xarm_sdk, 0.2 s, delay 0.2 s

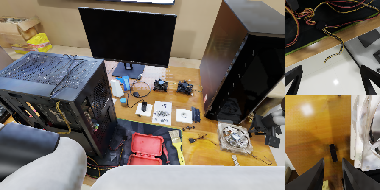R 423 -489 38, 11 10 -99, 32 94 13, 27. L 184 401 89, 42 -28 -87, -57 -82 -1, 88. Base. Camera 64 57 662, 70 0 -72, 1 -100 0
right.set_servo_cartesian([422.7, -489.2, 38.1, 172.6, 4.0, 160.6])
right.set_gripper_position(257)
left.set_servo_cartesian([184.1, 400.7, 89.4, -179.2, -30.1, -35.4])
left.set_gripper_position(834)
base.move(0.0, 0.0, 0.0)

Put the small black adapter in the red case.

right.set_servo_cartesian([421.2, -489.3, 25.6, 172.8, 3.6, 160.4])
right.set_gripper_position(250)
left.set_servo_cartesian([182.2, 400.2, 89.4, -179.6, -30.0, -35.1])
left.set_gripper_position(850)
